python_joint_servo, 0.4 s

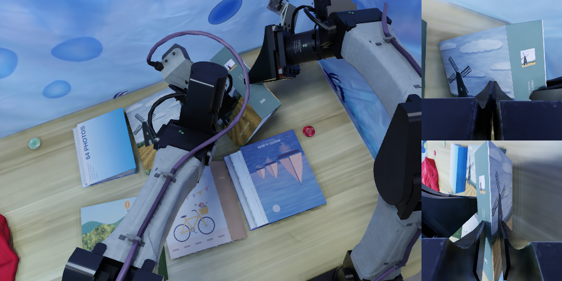R joints -15 118 92 -42 -54 0, 443 -206 133, 41 73 -55, 14 -65 -75, 18. L joints -39 121 89 -4 -9 -53, 448 -139 113, 72 -38 -58, 6 -80 59, 0. Camera 149 -2 762, 30 -11 -95, -38 -93 -1
right.servo_j([-0.259, 2.065, 1.608, -0.741, -0.941, -0.008])
right.gripper.move(0.018)
left.servo_j([-0.686, 2.115, 1.548, -0.069, -0.163, -0.933])
left.gripper.move(0.000)

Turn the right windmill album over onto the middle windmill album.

right.servo_j([-0.260, 2.079, 1.679, -0.781, -0.957, -0.006])
right.gripper.move(0.000)
left.servo_j([-0.687, 2.108, 1.568, -0.112, -0.166, -0.931])
